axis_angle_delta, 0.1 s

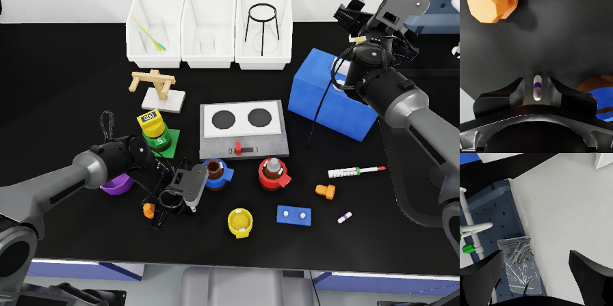R 530 -250 281, 91 -34 -25, 40 87 29, 86. L 220 136 28, -11 -37 -92, 97 -25 -1, 29. Camera -9 4 697, 48 6 -87, 4 -100 -4

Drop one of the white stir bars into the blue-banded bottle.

right position: 0.0 0.0 0.0; rotation: -0.63 0.75 -0.21 0.1; gripper: 8.6
left position: -0.8 0.4 -0.6; rotation: 0.43 0.86 -0.27 2.4; gripper: 2.9
